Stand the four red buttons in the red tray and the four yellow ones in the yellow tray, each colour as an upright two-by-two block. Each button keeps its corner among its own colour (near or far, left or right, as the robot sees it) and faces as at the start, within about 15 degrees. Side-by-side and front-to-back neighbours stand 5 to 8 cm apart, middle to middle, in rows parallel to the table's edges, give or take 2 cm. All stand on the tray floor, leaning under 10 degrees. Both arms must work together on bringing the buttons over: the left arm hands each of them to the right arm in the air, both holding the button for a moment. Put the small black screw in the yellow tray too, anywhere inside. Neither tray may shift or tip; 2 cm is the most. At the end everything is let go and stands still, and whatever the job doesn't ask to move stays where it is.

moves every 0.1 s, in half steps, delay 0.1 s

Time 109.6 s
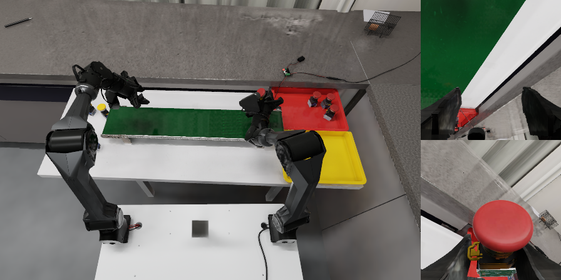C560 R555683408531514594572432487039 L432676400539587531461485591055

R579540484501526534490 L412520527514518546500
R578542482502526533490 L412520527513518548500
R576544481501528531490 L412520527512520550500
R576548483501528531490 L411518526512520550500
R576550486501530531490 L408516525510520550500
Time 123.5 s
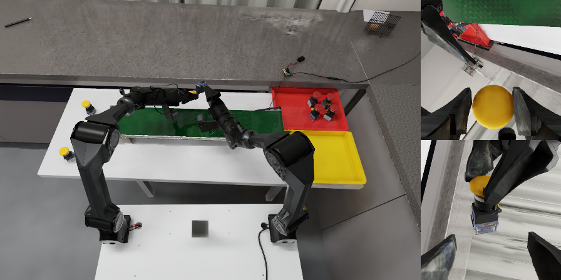C560 R493675404454506589481402497071 L481680404583543536444561557037

R502496530504506504500 L529470509493494477490
R506496524504506504500 L526468509494494476490
R509496519502508506500 L521464511494492476490
R510496518502508506500 L518464511494492476490
R510494518502508506500 L515466511494494476490
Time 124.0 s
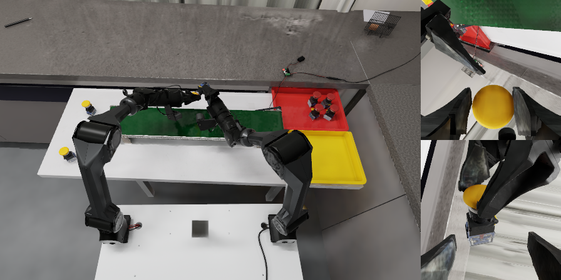C560 R492675405454506588480402497071 L483681404583543536444561556037

R512494516502508506500 L516464510494494476490
R512494513502506506500 L516464510494494476490
R509494510504504504500 L515466508496496477490
R505494506 L511470506497496481490
R501496501 L508478503498498486490
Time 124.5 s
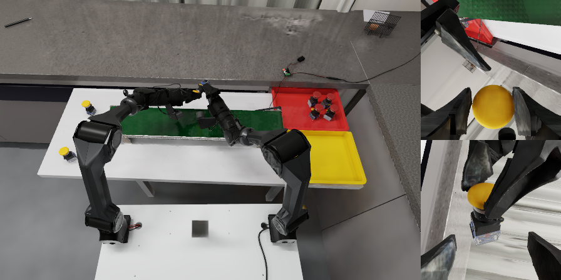C560 R493675407456505590482402496071 L484679405585539537447565554037

L505484503498498491490
L504490502
L501496501
hold
hold
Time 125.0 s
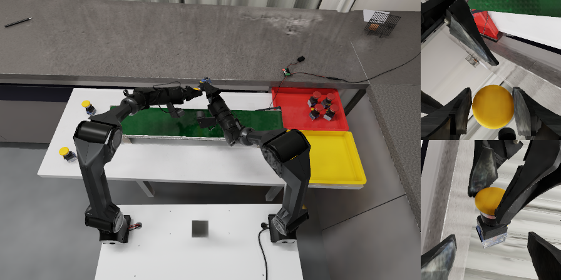C560 R493674407456504590483402496071 L485677405586536537449568553037

hold
R495500512503500503500
R493500525504500507500
R488498538510498515500
R483494541517494522500
R482490537516494518500
R481486530511496512500
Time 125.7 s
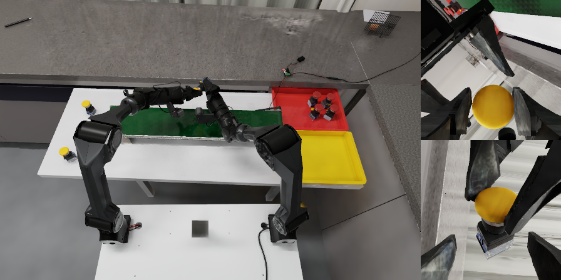C560 R491676415456494590492401489071 L485677405586536537449568552037

R484484522505496506500
R488486516
R492490509
R494494505
R496496501499500501460
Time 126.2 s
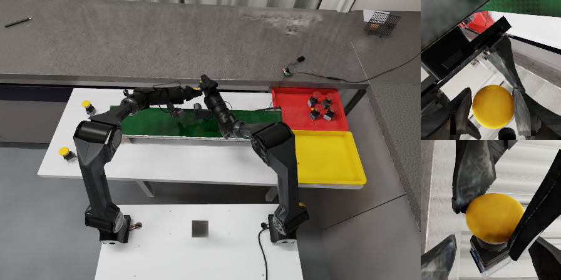C560 R489674419455490589495401486071 L485677405586536537449568552037

R497496500499500501460
R497494500500500500460
R496492498500498500468
R497492500500498500468
R497494500500500500468
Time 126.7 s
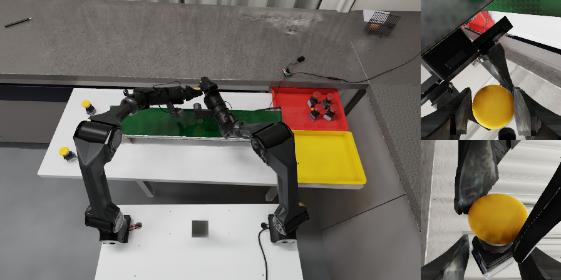C560 R489675419455491589495401487045 L485677405586536537449568552037

R499494499 L499500499500500500514
R499494499 L501500499501500499512
R499494499 L501500499501500499508
R501490499
R501490499
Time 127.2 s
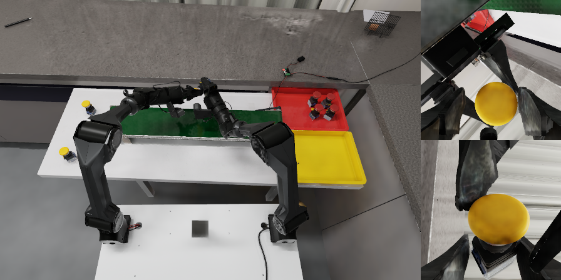C560 R488675419455492589494401488045 L485676406586535538449568553048

R501490499 L500504497
R501492499 L488500492
R501494499 L477494486
R510498496 L459486480
R517502493 L446474478
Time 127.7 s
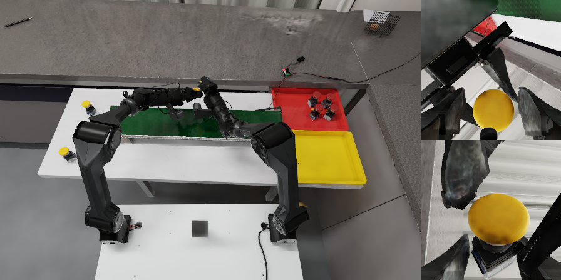C560 R489674419455491589494401487045 L484676403586535537450569552048

R539508481496504504490 L436476476504502507500
R561516473488510505490 L434484473506502513500
R576520468478518511490 L436492473509506522500
R581522468472526517490 L438500475511506530500
R583526470470530521490 L439506476512508535508
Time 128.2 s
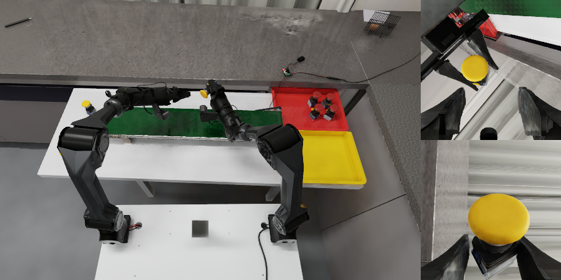C560 R500673413463495593498400494045 L472671399584540537446561558048

R578534468469530522490 L440512478512508538508
R573540465470528524490 L437516481512508538500
R572540463469526525490 L437518483512508538500
R572542463473524527490 L436520485512510538500
R569544463474524528490 L434520486513510539500
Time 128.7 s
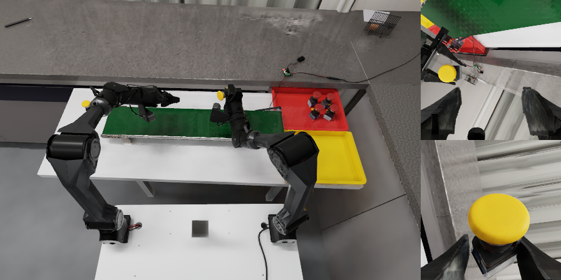C560 R517675407486506599517402508045 L461671393576555534440542568055

R569546463477522528490 L433520490515512541500
R569546463477522528490 L432520493516512539500
R566548463480520529490 L431518494516512539500
R570548465483522529490 L431518494516512539500
R570550465484522530490 L429518496515512541500
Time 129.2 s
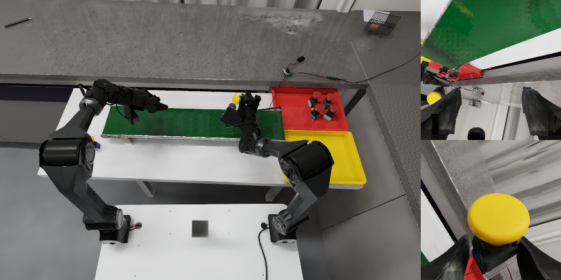C560 R532677399502513599541410511045 L451673388566569530442521579055

R572548466485522529490 L428520497515512541500
R572546466488522529490 L426520498515514541500
R572546466491522529490 L426520498515514541500
R570548465492522531490 L425520500513514539500
R570548465494524529490 L424522498513514539500
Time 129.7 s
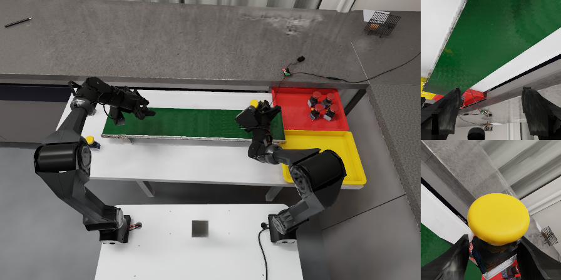C560 R548680391517518597563423504045 L440675383553581527451503587055

R570546465495524528490 L422522499513516542500
R573546465495526528490 L422522499513516542500
R573548465495526528490 L422522499512516543500
R570548465497526527490 L419520499512518543500
R570548465497526527490 L419522499510518545500
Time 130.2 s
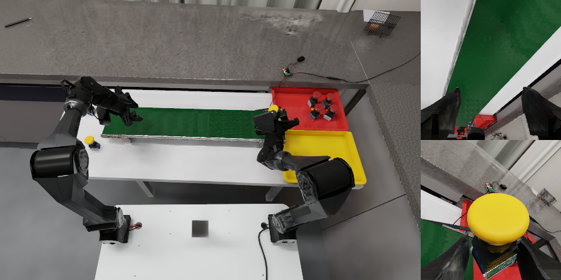C560 R564682384533520592578440486045 L429677379538589525465488593055

R570548465500528527490 L418522498510518545500
R570548465500528527490 L416522499509518543500
R572550463498530525490 L416524499507518544500
R572550463498530525490 L415526498506518546500
R570550462497530524490 L415528495506520546500
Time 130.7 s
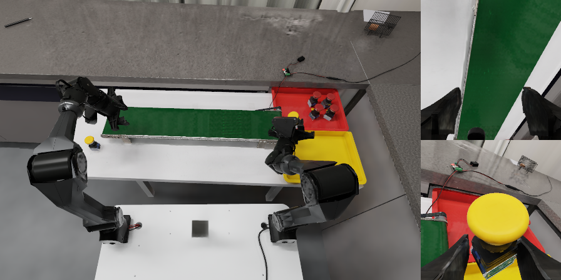C560 R579685377549523584583459462045 L418678376521595524483479596055

R570550465499532523490 L414526493504520547500
R570552465497532524490 L412526497506520549500
R571558469497532524490 L411524502506520549500
R571562472497532524490 L408524504507520550500
R569570479494532524490 L408522504507520550500
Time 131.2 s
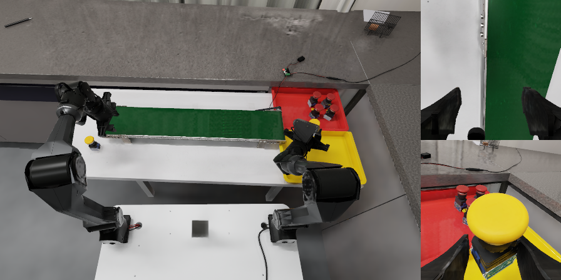C560 R596687369566525570575478438045 L408681370503598521502479598055

R567572486494532524490 L408522504505522551500
R566576493494534524490 L409522506504522553500
R567578497494534524490 L407524507504524553500
R567582500493534525490 L409524509504524553500
R566584503493534525490 L412522509502524554500
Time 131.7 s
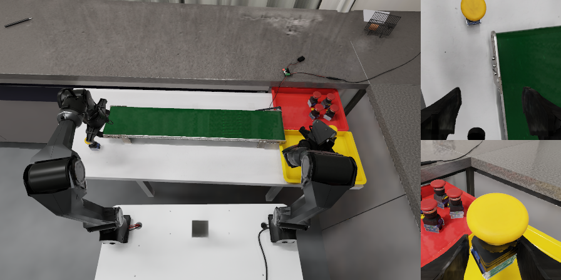C560 R611694367579532551556493418045 L396685366482596520519483597055

R563588508491534524490 L413524510501524555500
R560590511493534522490 L416524513500524554500
R559592515492530521490 L420526518500526554500
R554590513492524518490 L428528521500526551500
R535574509491514514490 L445522525502524541500
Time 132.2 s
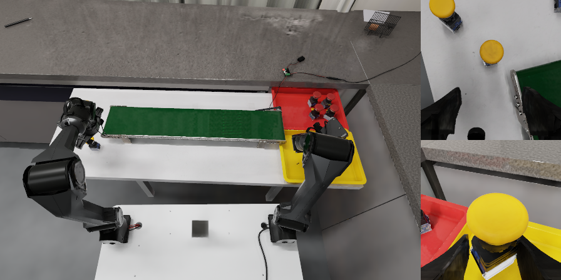C560 R626704370586541530532501405045 L384690363460589519530493595055

R526572509490504509490 L453526528499524538500
R522570510488496508490 L459530529496524535500
R518568508488494508490 L463530527497524532500
R511566509488492505490 L467530529497522527500
R505562509490490504490 L473528529499522523500
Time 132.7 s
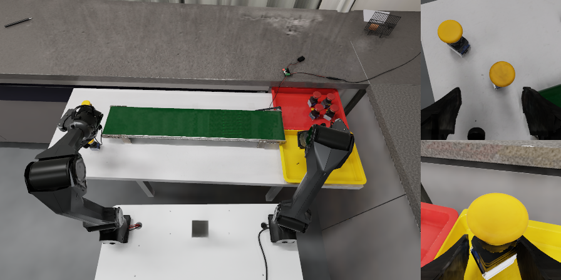C560 R631710371587543524526501404045 L379694362448583519533499594055

R504560507491490505490 L477526531497522518500
R502550506491492505490 L480522529496522517500
R500548503490492504490 L483522529498522515500
R496550501490492504490 L483524526496520514500
R496550501490492504490 L483522526496520514500
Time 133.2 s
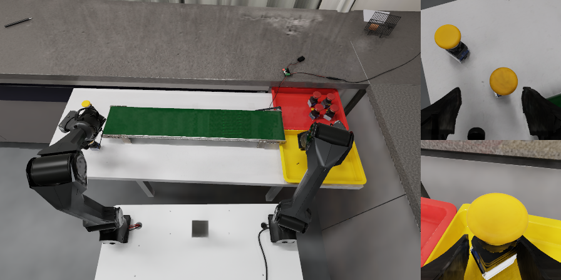C560 R632715372586544525528501404045 L377697363445581520534500594055

R496546498490494504490 L484518525495520512500
R497544497491494502490 L486514523496520511500
R497538497491494502490 L486512523496520511500
R496534498491494502490 L486512523496520511500
R497532497490494504490 L487512522496520511500
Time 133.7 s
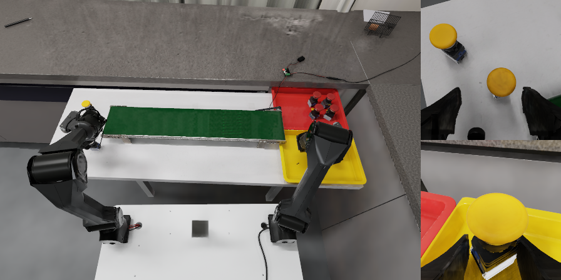C560 R632717372586544526528501404045 L377698364445581521535500594055

R496532496490494504490 L487506519496518511500
R495534497490494504490 L488500513498514510500
R495534497491494502490 L490496506498508510500
R496528496493496504490 L493496504500504506500
R497518497494498502490 L496498501
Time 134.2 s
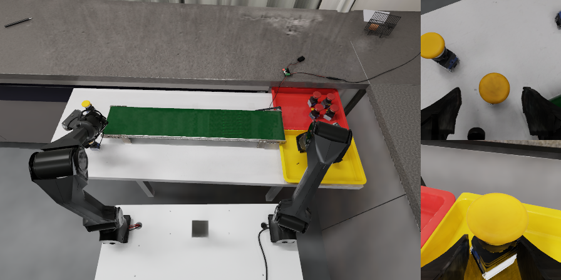C560 R632719372586545526530499405045 L376699367444579525543502590055

R498512494
R496508496
R497506497
R499504499
hold
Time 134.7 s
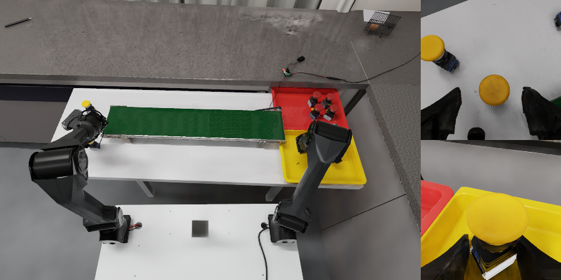C560 R632720372585546526530498405045 L376699367444579525543502590055

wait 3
R499504499 L497510500
R499506499 L494518500
R500506500 L492526499
R500504500 L491528502
R499504499 L490526504
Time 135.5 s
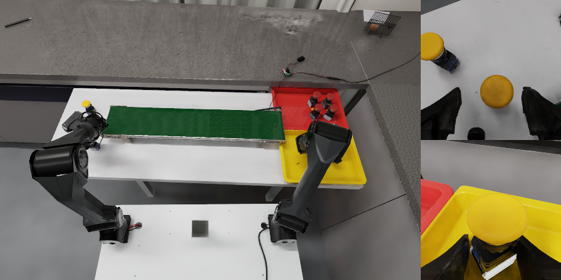C560 R632721372585546526530498405045 L375703367444579525543503590055

R499504499 L493520504
R499504499 L493516504
R500504500 L494514502
R499504499 L494514502
R497504500 L494512502
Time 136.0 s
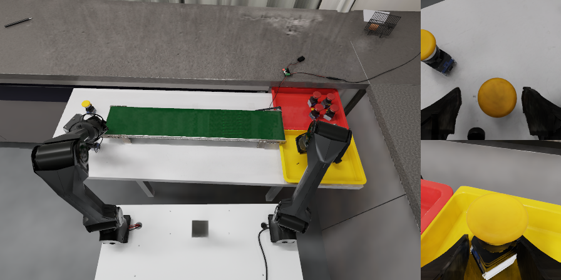C560 R632721372585545526530498405045 L373707368444579525543502590055

R497504500 L494510500
R497504500 L496506498
hold
hold
hold
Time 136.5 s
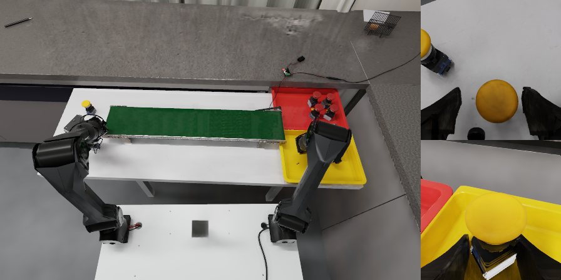C560 R632721371585545525530498405044 L373709368444579526544502590055

hold
L500494503
L499490508
L500492506
L499494501
R500502500501500501514 L499496499499498501467
R500502500500500500514 L499496499499498501467
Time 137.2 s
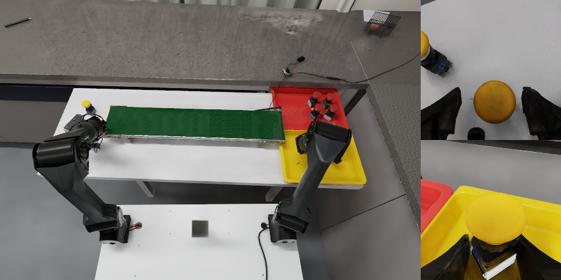C560 R632721371585545525530498405046 L373708368444579526544502590042

R500502500500500500511 L499496499499498501481
R503492503 L497496500499498501486
R504488504 L497496500499498501486
R504488504 L500496500500498500486
R503478503 L500482503
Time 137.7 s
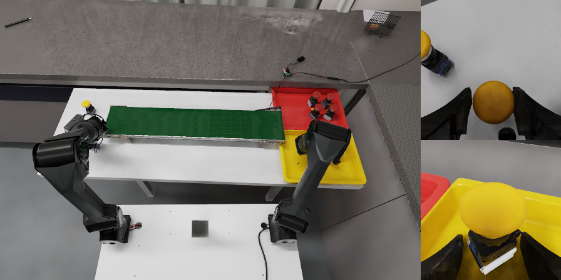C560 R632723371585547525530497405057 L372708368444579524543503590037

R503468503 L500470503
R492464499 L500448503
R482464495 L500428503
R460460488 L501416504
R447454483 L501414504
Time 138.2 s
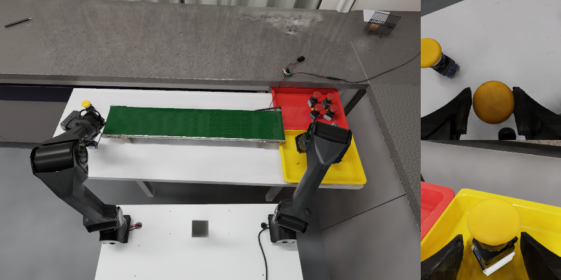C560 R629717371585546525530498404057 L372700368444579523542504591037

R439450482499490499500 L508418506506498489490
R439448482498484494500 L515422508511496477490
R437452486496470490500 L528430513513494467490
R435456493495462486500 L538436519515492463490
R435460502493454483515 L552448526517490461490
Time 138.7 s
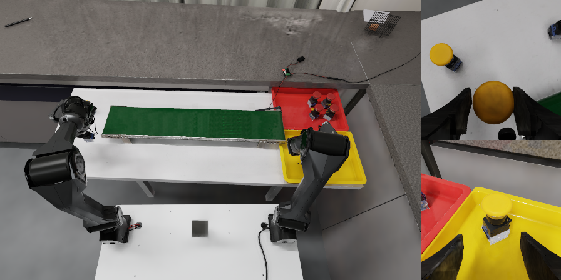C560 R616707367582544536542496409057 L376686368456587521536496593037

R431462510493452480515 L559456531518488460490
R428464515491452478507 L565466534518486460490
R427468517490454477500 L566474535519484462490
R425470518489454475500 L567482537517482461490
R427472520487456474500 L570490540517478461490
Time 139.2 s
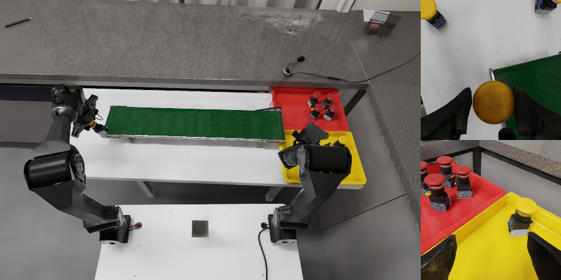C560 R601700369571537560568485428071 L389681371478595521522483596037

R425474524486456472500 L574492541515478460490
R423478525485458471500 L577492542515476460490
R422480526483458469500 L578490543512476460490
R423480525485460468500 L578490543511474458490
R422480526486462467500 L580490542511472458490
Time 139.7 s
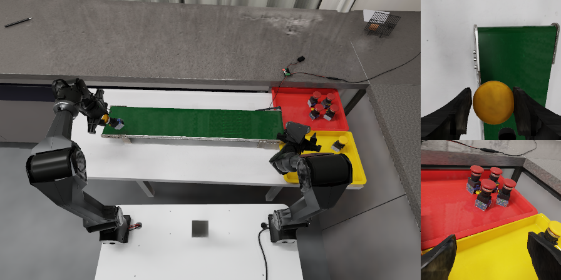C560 R585695374556532577582467454071 L402680375499598522501478598037

R422482526485462465500 L581490543511472458490
R422480526487464464500 L582488542510472457490
R423478528487466464500 L582488542507472457490
R423476531489468464500 L585486542506470455490
R422476532491468463500 L585486542506470455490
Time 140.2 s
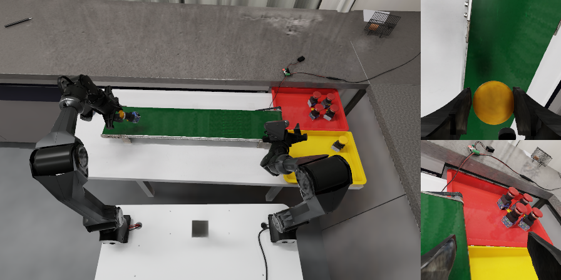C560 R568691378540529587581444481071 L416680380519596523479481596037

R420478531492470464500 L585484542503470455490
R420480531494470463500 L587482544503468455490
R420482531492470461500 L587480544503468455490
R420484531494472460500 L587480544503468452490
R419484532495472459500 L586478546503466452490
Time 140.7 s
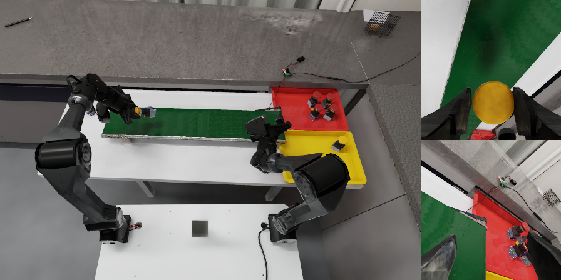C560 R552686383526525593567426501071 L431681384537590522460494591037

R419486532497470457500 L586478546500466452490
R419484532500470457500 L587478544497466452490
R416484532503470458500 L585478542496466450490
R410482531504468459500 L585476542496466450490
R410480531507468459500 L585476542495468449490
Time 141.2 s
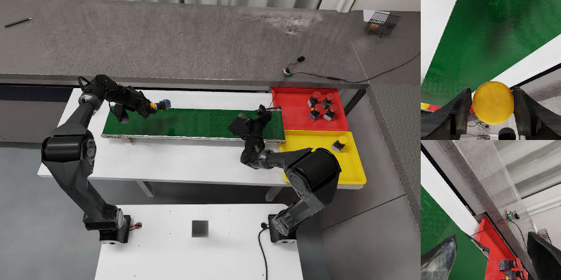C560 R537683389513521597543411514071 L445680390554580525446510583037

R410478531510466459500 L584474541492468448490
R410480531511466461500 L584474541491468447490
R407480531514464461500 L583472539491468447490
R406478530514464461500 L581470540489468445490
R408478528515462463500 L580468539488468447490
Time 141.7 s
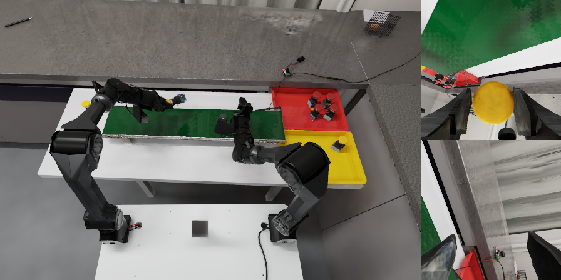C560 R520679394494513599515402514071 L460681395569566528440531574037

R408478528516462464500 L578466537486470445490
R412478530518460468500 L577464536485470447490
R417478530519462470500 L574462536485472447490
R445480525514474480500 L552462529488476457490
R456480526514478485500 L545460527490480461490
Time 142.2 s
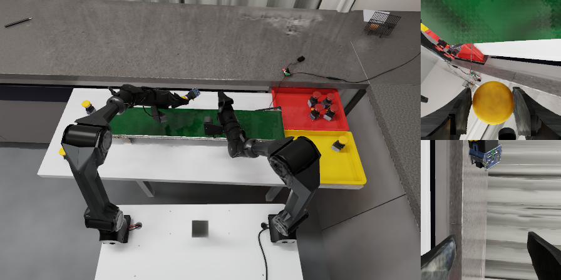C560 R503677399469508595491401506071 L474681400580551531442553562037

R463480527513480488500 L542460524491482463490
R466480528513482491500 L541458522492484464490
R470480526510486494500 L538454522496484469490
R477480526509492498500 L531450520497486473490
R484480525506496500500 L527448519500488476490
